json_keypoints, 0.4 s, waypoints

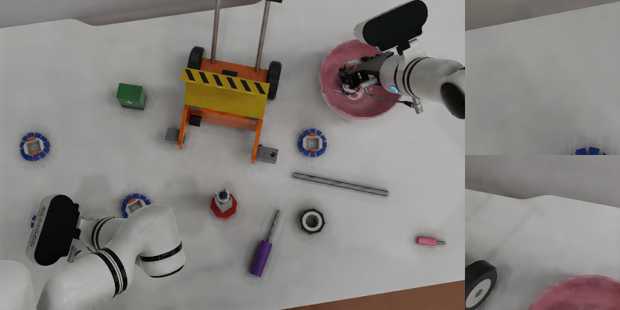R 505 -263 84, 48 16 -86, 31 -95 0, 39. L 326 305 18, 27 65 -71, 92 -38 0, 52. Camera 152 9 975, 25 -4 -97, -15 -99 0
{"right": {"points": [447.1, -282.1, 188.0, 495.3, -235.3, 84.3, 513.8, -291.1, 84.4]}, "left": {"points": [292.8, 226.6, 102.5, 358.7, 290.9, 17.6, 292.4, 318.5, 17.4]}}

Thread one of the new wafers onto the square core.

{"right": {"points": [447.6, -281.5, 174.6, 501.9, -252.8, 71.1, 508.2, -271.7, 71.0]}, "left": {"points": [291.8, 226.8, 102.0, 338.3, 299.1, 16.9, 309.9, 310.8, 16.9]}}
